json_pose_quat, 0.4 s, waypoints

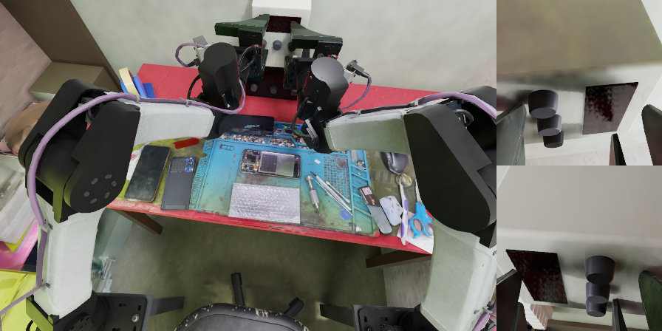R 573 -81 207, 99 -2 11, 11 2 -99, 87. L 580 -8 220, 97 -20 12, -12 3 99, 87. Camera 56 -1 554, 48 3 -88, 4 -100 -1
{"right": {"position": [0.573, -0.081, 0.207], "rotation": [0.526, -0.461, 0.482, -0.528], "gripper": 0.087}, "left": {"position": [0.580, -0.008, 0.220], "rotation": [0.580, 0.512, 0.422, 0.473], "gripper": 0.087}}

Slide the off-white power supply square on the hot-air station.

{"right": {"position": [0.579, -0.088, 0.187], "rotation": [0.499, -0.479, 0.493, -0.527]}, "left": {"position": [0.590, -0.005, 0.193], "rotation": [0.564, 0.532, 0.429, 0.464]}}
